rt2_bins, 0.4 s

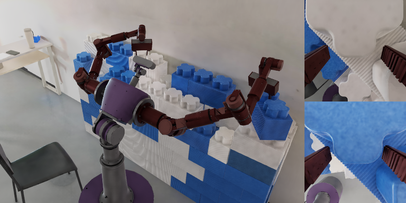R 689 -644 1144, 43 -5 -90, -11 -99 0, 77. L 723 375 1103, 30 31 -90, 70 -71 -1, 78. Base. Camera -783 -1002 2030, 63 53 -56, 64 -77 0

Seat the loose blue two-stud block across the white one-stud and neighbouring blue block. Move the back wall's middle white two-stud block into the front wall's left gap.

0 134 127 115 128 128 128 39 133 133 111 128 128 128 40 128 128 128
